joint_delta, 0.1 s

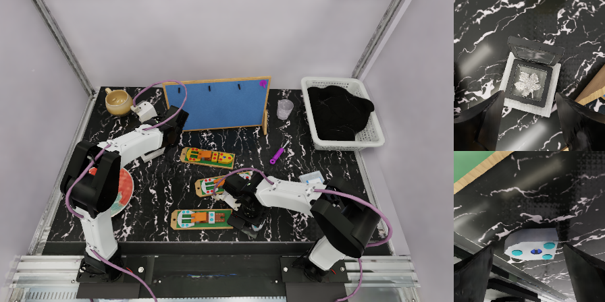R joints 50 94 48 -46 0 -11, 142 -147 14, 0 -2 -100, 87 -49 1, 81. L joints -25 112 78 -32 -55 -60, 433 240 100, 56 64 -52, 75 -66 -2, 60. Camera -124 -21 889, 54 -2 -84, 0 -100 2

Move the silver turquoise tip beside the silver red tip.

R502501501503500497501 L500500500500500500501
